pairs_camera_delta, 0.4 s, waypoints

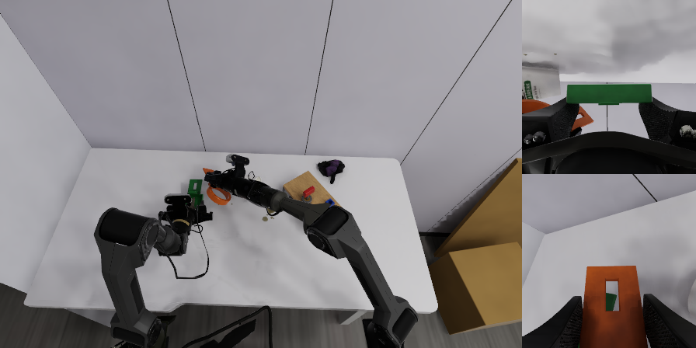R -156 9 1046, -68 -22 70, 69 17 71, 43. L -230 99 1023, 1 -40 92, -100 -1 0, 70. Camera 977, 1 -56 -83

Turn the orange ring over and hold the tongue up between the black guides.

R: position x=+59 y=-41 z=-35 rotation rx=-7.2 ry=-9.4 rz=+17.6 grip=-11 | L: position x=+18 y=+9 z=+13 rotation rx=+0.6 ry=-0.3 rz=+0.3 grip=-41
